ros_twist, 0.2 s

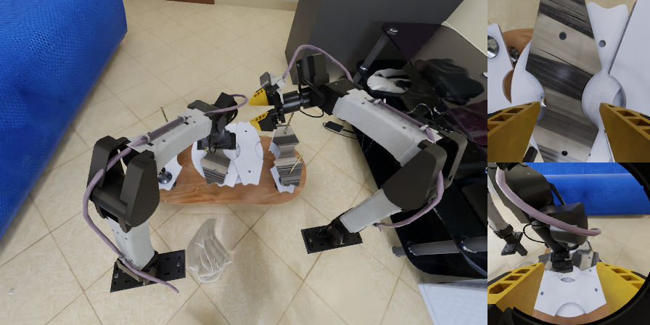R 358 -52 444, 14 91 -38, 99 -15 0, 75. L 372 63 268, 32 -5 -95, -11 -99 1, 80. Camera -31 75 835, 48 -15 -86, -17 -98 8

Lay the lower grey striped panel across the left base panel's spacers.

right_twist: {linear: {x: 0.000, y: 0.000, z: 0.000}, angular: {x: 0.00, y: 0.00, z: 0.00}}
right_gripper: {position: 0.076}
left_twist: {linear: {x: 0.003, y: -0.003, z: -0.030}, angular: {x: -0.02, y: 0.03, z: 0.00}}
left_gripper: {position: 0.080}
